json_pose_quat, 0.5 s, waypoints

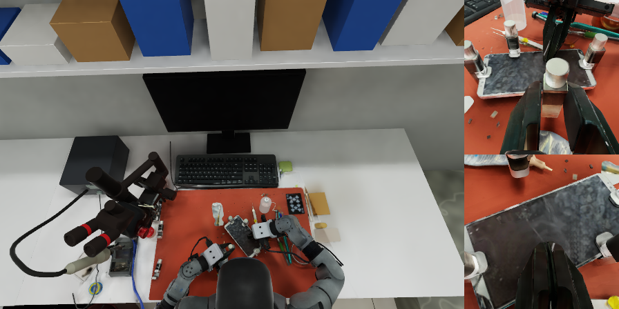R 227 -23 28, -16 75 -64, 97 23 3, 0. L 180 52 73, 49 -78 -39, -85 -53 1, 16. Camera 74 25 978, 47 3 -88, 2 -100 -2
{"right": {"position": [0.227, -0.023, 0.028], "rotation": [0.326, -0.556, -0.714, -0.273], "gripper": 0.000}, "left": {"position": [0.180, 0.052, 0.073], "rotation": [0.269, 0.730, -0.403, 0.481], "gripper": 0.016}}

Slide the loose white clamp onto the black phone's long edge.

{"right": {"position": [0.224, -0.029, 0.016], "rotation": [0.318, -0.577, -0.708, -0.253]}, "left": {"position": [0.173, 0.040, 0.064], "rotation": [0.260, 0.738, -0.385, 0.489], "gripper": 0.000}}
